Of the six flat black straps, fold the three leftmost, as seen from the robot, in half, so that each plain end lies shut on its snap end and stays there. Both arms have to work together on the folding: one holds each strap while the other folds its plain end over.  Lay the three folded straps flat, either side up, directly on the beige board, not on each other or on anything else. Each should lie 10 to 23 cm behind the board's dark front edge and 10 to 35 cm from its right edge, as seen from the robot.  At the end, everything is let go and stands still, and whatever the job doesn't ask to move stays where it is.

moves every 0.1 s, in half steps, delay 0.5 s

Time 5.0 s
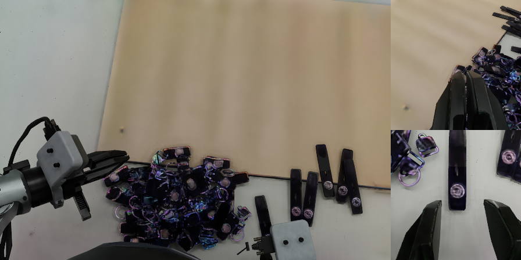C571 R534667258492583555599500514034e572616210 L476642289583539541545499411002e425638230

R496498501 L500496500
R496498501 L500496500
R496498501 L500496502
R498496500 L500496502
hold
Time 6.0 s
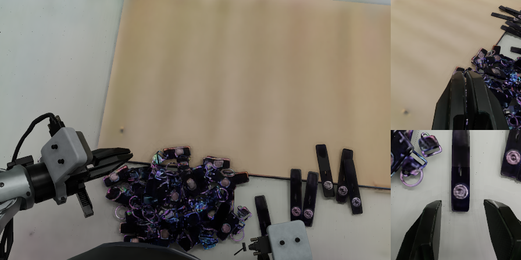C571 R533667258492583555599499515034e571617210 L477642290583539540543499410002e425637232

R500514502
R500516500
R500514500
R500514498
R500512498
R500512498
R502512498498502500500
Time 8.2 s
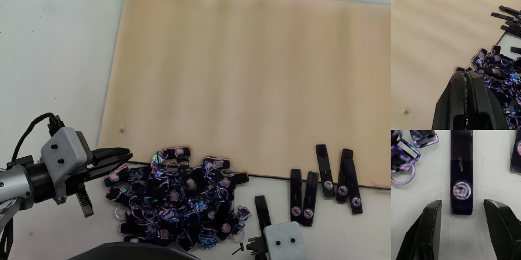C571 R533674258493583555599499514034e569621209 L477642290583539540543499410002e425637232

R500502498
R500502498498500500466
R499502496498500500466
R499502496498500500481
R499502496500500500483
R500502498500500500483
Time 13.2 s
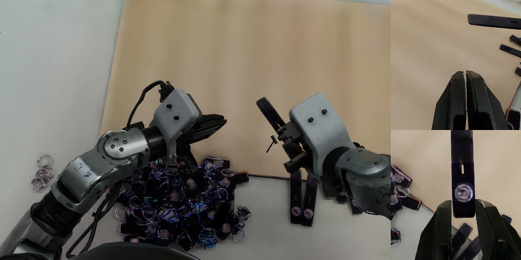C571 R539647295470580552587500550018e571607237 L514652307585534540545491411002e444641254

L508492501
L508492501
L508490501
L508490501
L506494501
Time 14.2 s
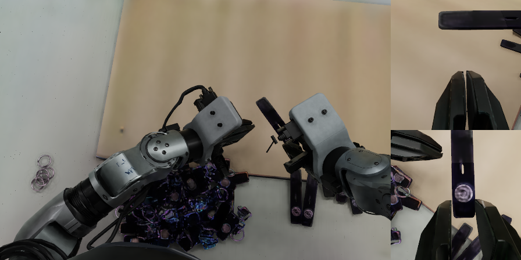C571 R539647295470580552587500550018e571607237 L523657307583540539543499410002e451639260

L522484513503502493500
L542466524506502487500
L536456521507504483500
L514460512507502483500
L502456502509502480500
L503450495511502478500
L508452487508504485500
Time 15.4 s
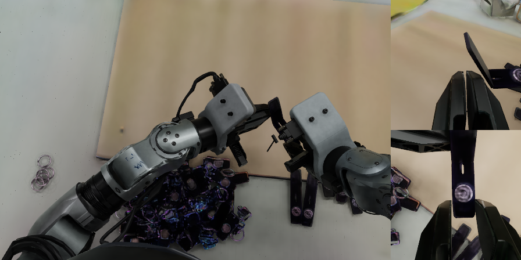C571 R539647295470580553587500549018e571607237 L531645310589524539541500409002e455638261

L514502476
L516510473
L514518476
L508520485
L503522491
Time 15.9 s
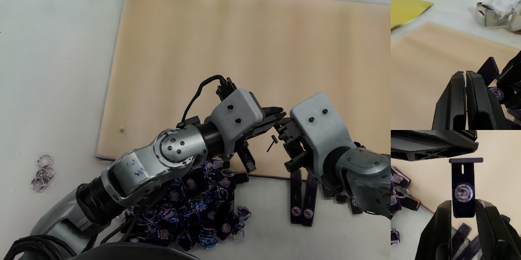C571 R539647295470580552587500549018e571607237 L533640306589522540541502409002e456638261

R499498504 L491502491
R499496504 L478484487
R499496504 L450458475
R503498504 L430440468
R504500501 L427442475
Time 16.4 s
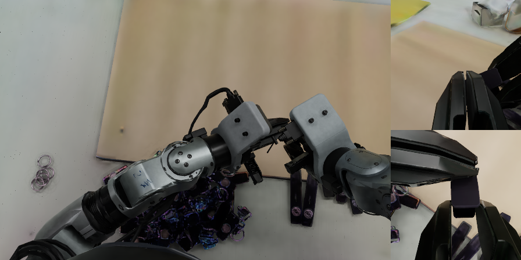C571 R539647295471581552587500549018e571607237 L535642303589521540541502409002e456640259

L437450483
L441458495
L441460497
L463476496
L483490496
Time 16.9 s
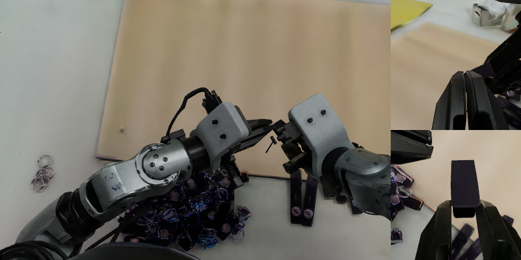C571 R538647295469580552587501550018e571607237 L526635300589522540541502409002e450639259

L495500497
L497502496
L497504496
L498504498
hold
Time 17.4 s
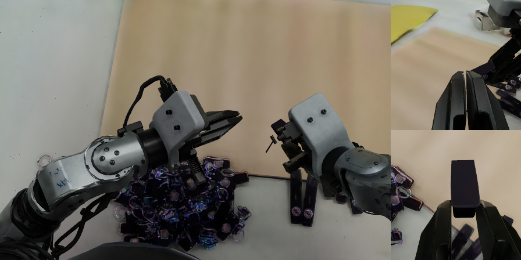C571 R538647295469580552587501550018e571607237 L515627299589521540541502409002e442636259

hold
hold
R501500506e499502504
R503506522503506504490e494508511
R507514544503514508490e487518520
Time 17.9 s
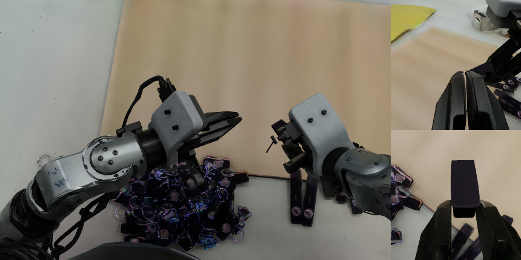C571 R538647295469580552587501550018e571607237 L515627299589521539540501408002e441636259

R507524562503522510490e480526531
R511536573503526510490e471530539
R516548577501528506490e466530542
R517560572500528502490e460530544
R516566564497526496490e456528545
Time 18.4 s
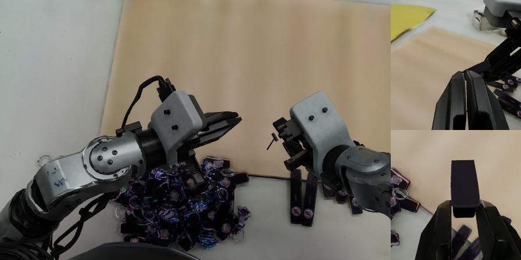C571 R539648297470580553588502548018e570608239 L515627299589521539540501408002e441636259

R514568554497524492490e454524541
R513564545496520486490e453520537
R509556533496514484490e456514531
R508542523498508486490e465510523
R504524516500504490490e478504515
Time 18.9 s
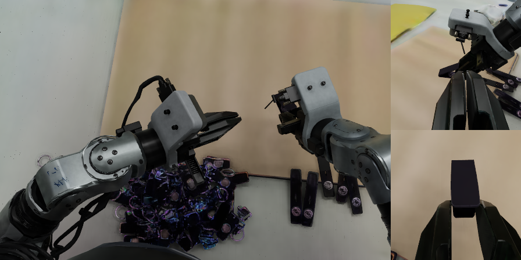C571 R540658311476578558595508530018e563614247 L515627299589521539540501408002e441636259

R500508510501500494490e489500508
R493498507
R493496505
R490496503
R490496503
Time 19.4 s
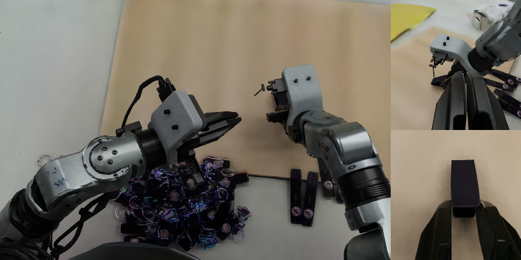C571 R542671318489582557599502517018e555619254 L515627299589521539540501408002e441636259

R490496503
R490496503
R492498503
R496498503
hold
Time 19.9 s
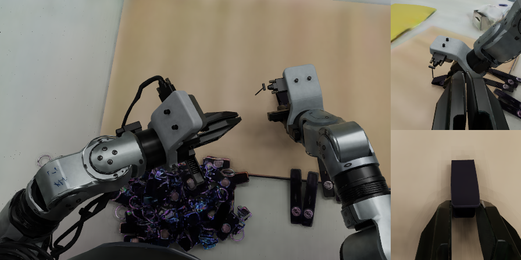C571 R543672318491582557599500516018e554619254 L515627299589521539540501408002e441636259

hold
hold
R500500500502500500514
R500500500502500500511
R500500500500500500508
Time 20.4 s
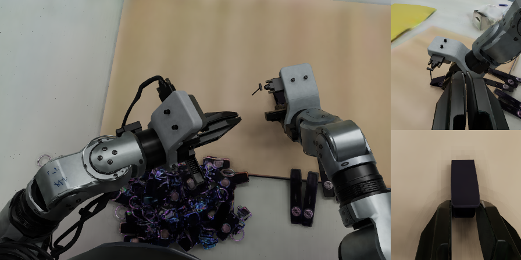C571 R542672319490582557598499517018e553619255 L515627299589521539540501408002e441636259

R504502497
R504502497
hold
R503490491
R504478483
R499460452502500502500
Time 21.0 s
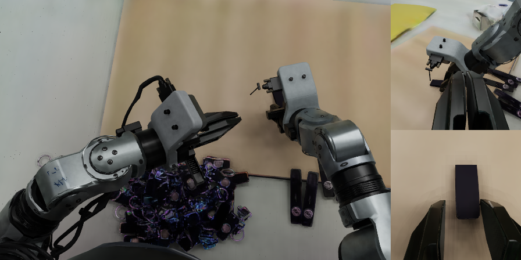C571 R541672319490581558598500518028e553619254 L515627299589521539540501408002e441636259

R493448424505498503500
R485434411509496507500
R477424414511494508500
R479424412511496508500
R481426412511496506500
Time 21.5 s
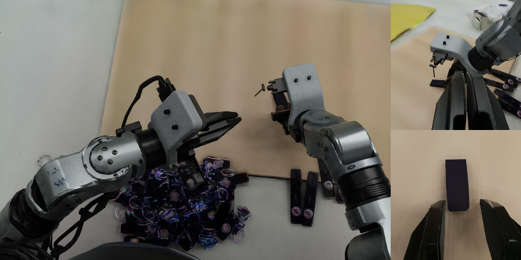C571 R544670317492582557599497517028e556619252 L515627299589521539540501408002e441636259

R481448444507496505500
R485470478505496505500
R491490497
hold
hold
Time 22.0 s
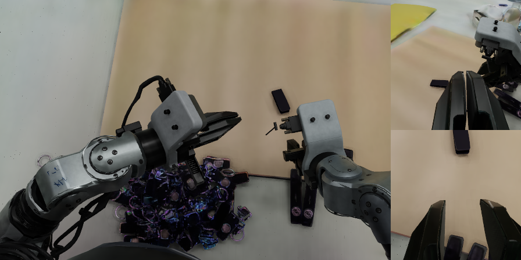C571 R544658297492579561599497516028e568618237 L515627299589521539540501408002e441636259

hold
hold
R501506494498502502500e501504494
R503524479496506501500e499512482
R504544461496510499500e499522466
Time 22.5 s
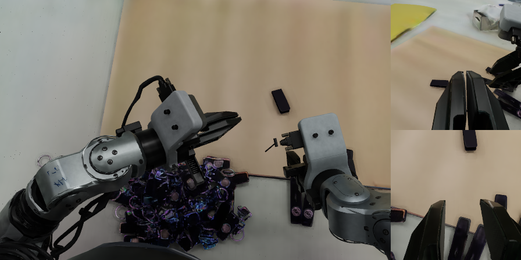C571 R542653293490577563598498518028e570617232 L515627299589521539540501408002e441636259

R503556443493514497500e498528448
R504556431495516497500e494530436
R502550423495518497500e493526426
R500540421498520498500e491518425
R499526427500520498500e490510431
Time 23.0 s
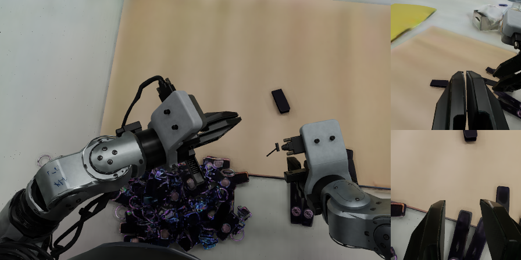C571 R543656289490579561599500516028e570618229 L515627299589521539540501408002e441636259

R497514442500518498500e489506443
R497506464502510500500e491504465
R496502484e495502483
R497500494
R495500497
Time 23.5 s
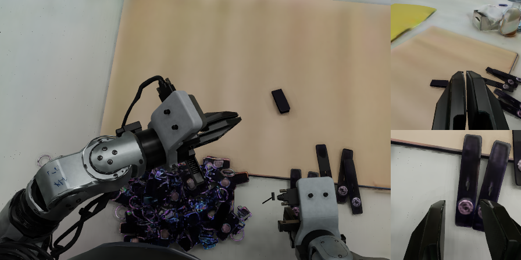C571 R543669271499583555600500501028e569623215 L515627299589521539540501408002e441636259

R495502497
R497504496
R497504494
R497504494
R497504494
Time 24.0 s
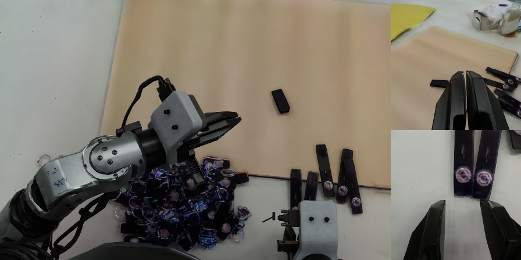C571 R543669265504583556600499494028e568623208 L515627299589521539540501408002e441636259

R497502496
hold
hold
hold
hold
R500506502498502500500
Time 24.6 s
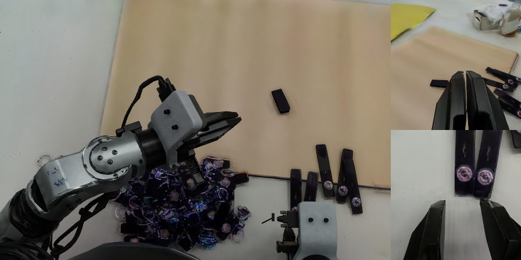C571 R543670265504583556600499495028e568623207 L515627299589521539540501408002e441636259

R499510504
R501514506500504500500
R505514503
R505512503
R504512501
R502510502
R502510502
R503506504
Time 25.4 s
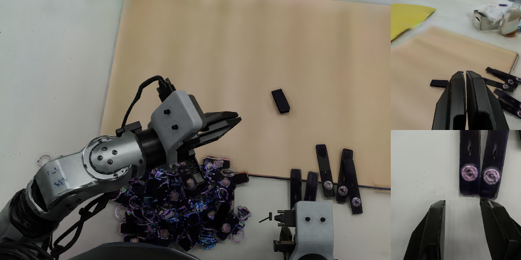C571 R542671265503583556600500494028e567625208 L515627299589521539540501408002e441636259

R503502508
R504500512
R501500508
R501502506
R501502506
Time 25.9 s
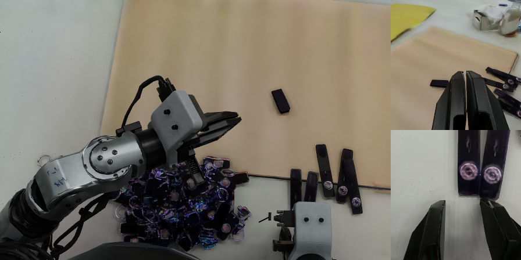C571 R543673265504583556600500493028e566626208 L515627299589521539540501408002e441636259

R501502508
R499502506
R499502506
R499502506
R501504506
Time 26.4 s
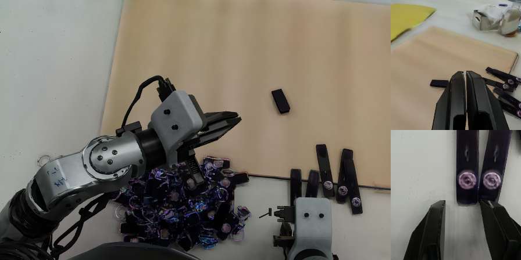C571 R543673267505582557600499493028e566626209 L515627299589521539540501408002e441636259

R501504504
hold
hold
hold
hold
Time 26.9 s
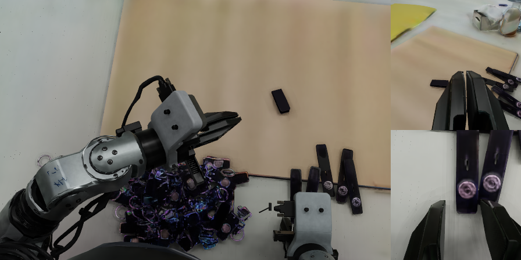C571 R543673269505582557600499493028e566627210 L515627299589521539540501408002e441636259

R502502500496502501472
R500502498496502501472
R497504496496500501483
R497502496498500500483
R497502496498500500483
R498492498
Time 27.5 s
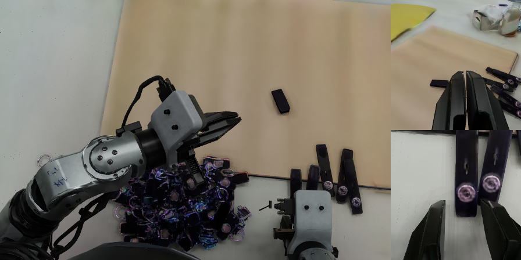C571 R543673270505582557600498493023e566627211 L515627299589521539540501408002e441636259

R498482500
R496462511502484500490
R498442527506472499490
R495428545508464501490
R488422556507464503490
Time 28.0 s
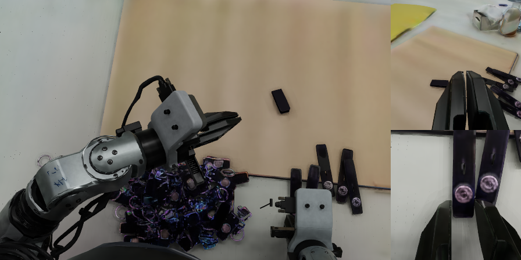C571 R543673270506583556600499492018e567626213 L515627299589521539540501408002e441636259

R488426567507466503490
R488432571504466501490
R491440574504466499490
R493446574502466500490
R501460562504468497490
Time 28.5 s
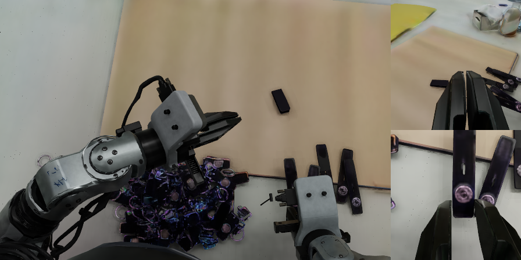C571 R542662276493582556599499513018e570620220 L515627299589521539540501408002e441636259

R507470549504468497490
R513482530505482495490
R513486522507494495490
R511486517508502497490
R509484517508502499490
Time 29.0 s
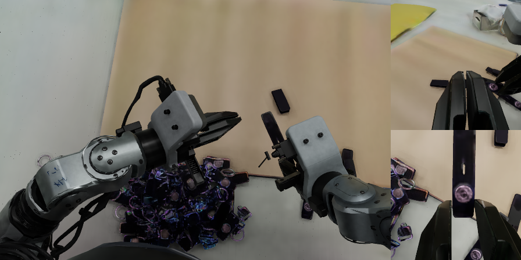C571 R537650290475581554592502540018e571613234 L515627299589521539540501408002e441636259

R509482517508502499490
R509482519510504499490
R506484515508504499490
R504488512506502499490
R501494506
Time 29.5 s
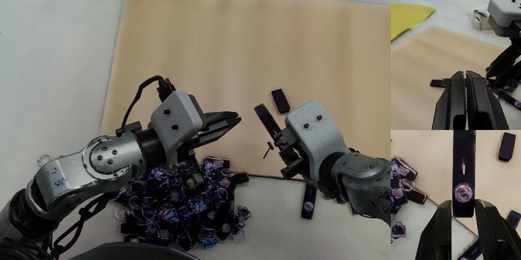C571 R538649293469582548586503551018e570611238 L515627299589521539540501408002e441636259

hold
hold
hold
hold
L503506504498500500500e502500500
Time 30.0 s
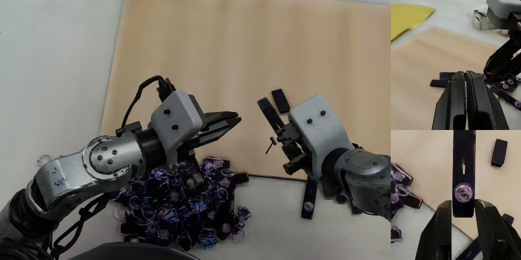C571 R539648295470580551587501550018e570610238 L515627299589521539540501408002e441636259

L511522517494498501500e509502503
L523548531488496504500e517504506
L533572542487494508500e528504510
L539594543488494514500e532504511
L538606537493496519500e532502509
L532606527497498523500e530502510
L525590516501502520500e525502506
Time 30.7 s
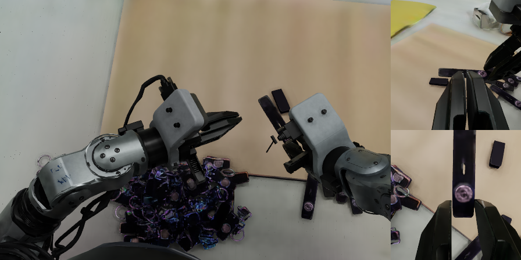C571 R539647295470580552587500550018e570610238 L516629300589523539541498409001e442636259

L515560508502502516500e519500503
L509528505503502508500e509500503
L506506501
L506496499
L506492499
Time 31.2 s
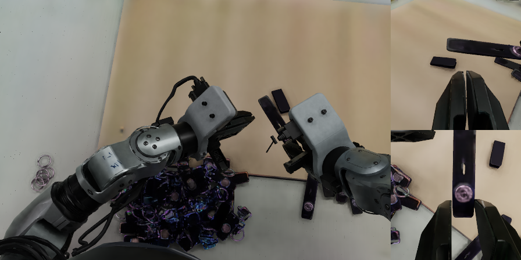C571 R539647295470580552587500550018e570610238 L523650308584536540544496410001e448637261

L506492499
L506492499
L504494499
L502496500
L502496500
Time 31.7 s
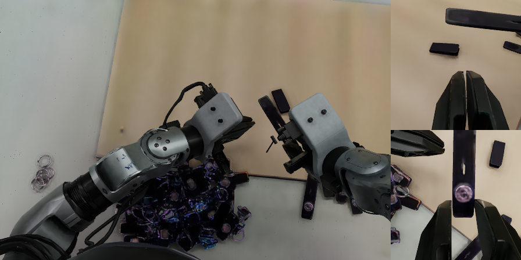C571 R539647295470580552587500550018e570610238 L524656308582540540544499410001e450637261

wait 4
L524484511505502493500
L546468521508502487500
L535462519508502485500
L512466510506502485500
L504458499507502483500
L505454493509502480500
L508462485506500487500
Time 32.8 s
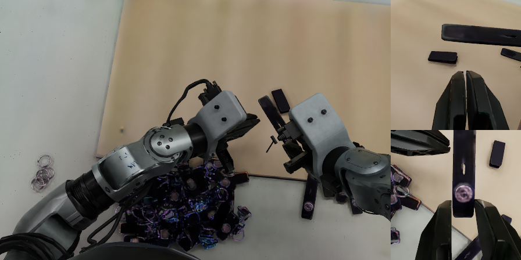C571 R539647295470580552587500550017e570610238 L527653309584536539542500409001e451636262

L509466480503500493500
L511476476
L514484474
L509492482
L511504480
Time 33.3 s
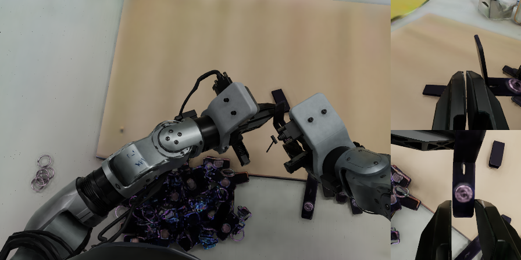C571 R539647295470580552587500550017e570610238 L532644309589523539540501408001e455636263

L511512476
L511520476
L509524480
L505526491
L501530496
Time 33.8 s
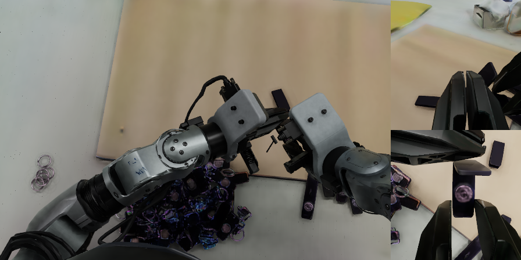C571 R539647295470580552587500550017e570610238 L534639305590521539540502408001e455637262

R496496503 L489510492
R496496503 L478492487495500505500
R496496503 L449466473495500505500
L430446468
L428446477
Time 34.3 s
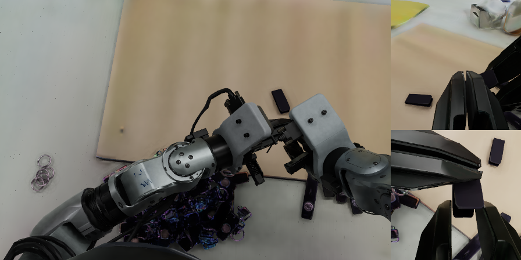C571 R539648295471581551587500550017e570610238 L536641302590519540540502408001e455638261

L437454485
L441462497
L439466501
L462480500
L482494499
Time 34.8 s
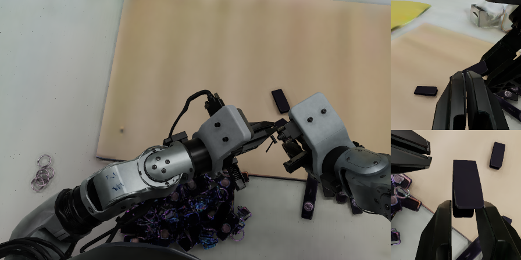C571 R539647295470580552587500550017e570610238 L527635299589521540540503408001e448637260

L494504499
L494506501
L494508501
L496508501
L496506501
